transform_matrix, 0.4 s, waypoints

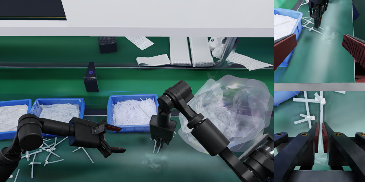R 492 -35 30, 10 -3 -99, -30 -95 0, 7. L 442 126 150, 20 -74 -65, -97 -26 0, 86. Camera 27 46 973, 63 3 -78, 4 -100 -1
right matrix: 0.948 -0.302 0.100 0.492 -0.300 -0.953 -0.032 -0.035 0.105 0.001 -0.994 0.030; gripper: 0.007
left matrix: 0.166 -0.966 0.196 0.442 -0.623 -0.257 -0.738 0.126 0.764 0.000 -0.645 0.150; gripper: 0.086

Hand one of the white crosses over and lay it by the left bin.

right matrix: 0.964 -0.247 0.096 0.489 -0.245 -0.969 -0.029 -0.035 0.100 0.005 -0.995 0.063; gripper: 0.002
left matrix: 0.166 -0.966 0.196 0.442 -0.624 -0.257 -0.738 0.126 0.764 0.000 -0.645 0.150
